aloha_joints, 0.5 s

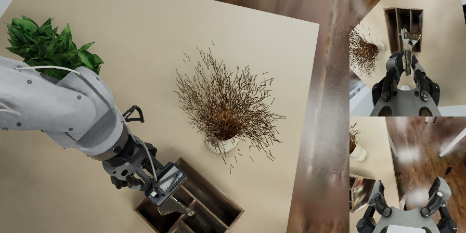R joints -88 -80 93 -125 -76 -3 64, 462 -244 193, 81 13 -58, 14 -99 -3, 121. L joints 127 40 -121 -119 22 -33 -18, 356 160 246, 9 -42 -91, -98 12 -15, 18. Camera 236 7 905, 36 27 -90, 60 -80 0
[2.212, 0.701, -2.112, -2.069, 0.384, -0.569, -0.320, 0.15, -1.535, -1.392, 1.624, -2.190, -1.322, -0.048, 1.111, 1.00]

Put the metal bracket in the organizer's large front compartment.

[2.133, 0.394, -1.905, -2.316, 0.837, -0.384, -0.358, 0.00, -1.535, -1.392, 1.624, -2.190, -1.322, -0.048, 1.111, 1.00]
